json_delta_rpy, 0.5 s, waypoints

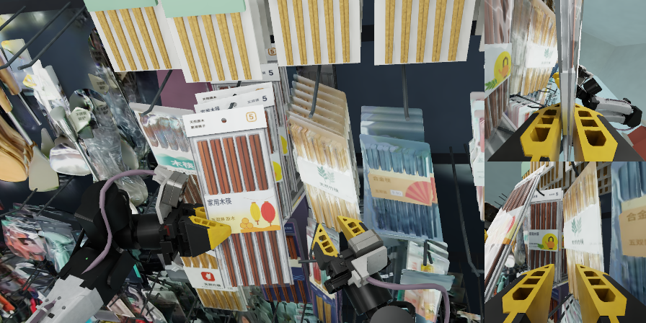R 228 -141 1137, 76 50 41, 54 -84 4, 28. L 190 18 1174, 9 -100 2, -93 -8 37, 9. Camera -248 -204 1743, 69 26 -67, 19 -96 -18

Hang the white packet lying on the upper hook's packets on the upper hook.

{"right": {"position": {"x": 0.3, "y": 0.0, "z": -0.1}, "rotation": {"roll": -0.1, "pitch": 0.0, "yaw": 0.0}, "grip": 0.29}, "left": {"position": {"x": 11.5, "y": 1.3, "z": -0.4}, "rotation": {"roll": 0.0, "pitch": 0.0, "yaw": -0.1}, "grip": 0.00}}
